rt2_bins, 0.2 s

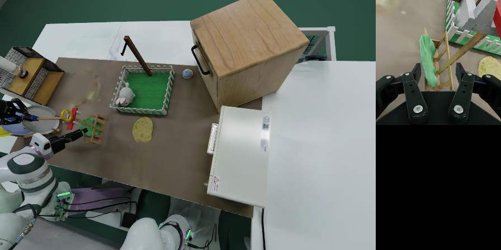R 386 168 145, 73 -11 -68, 14 -94 31, 60. L 386 390 254, -1 2 -100, -99 -13 1, 21. Camera 295 -561 810, 29 24 -93, 21 -96 -18

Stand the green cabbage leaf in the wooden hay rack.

0 113 131 140 129 128 128 82 128 128 128 128 128 128 255
